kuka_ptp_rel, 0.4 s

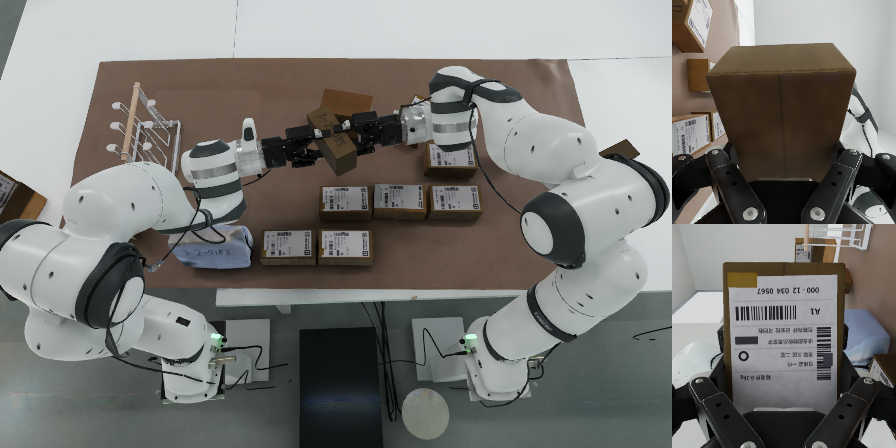R joints 19 6 0 -127 96 99 -45, 432 20 252, -18 98 -1, -1 -1 -100, 85. L joints -19 -12 -8 -147 -117 112 52, 424 30 252, 18 -98 -1, -1 -1 100, 79. Camera -140 10 1135, 37 1 -93, -1 -100 -1

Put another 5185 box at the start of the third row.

R: PTP_REL {A1 -0.01, A2 -0.10, A3 -0.05, A4 -0.11, A5 0.26, A6 0.05, A7 -0.32}
R: GRIP(44.7)
L: PTP_REL {A1 0.01, A2 -0.19, A3 -0.04, A4 -0.12, A5 -0.08, A6 -0.16, A7 -0.01}
L: GRIP(88.4)
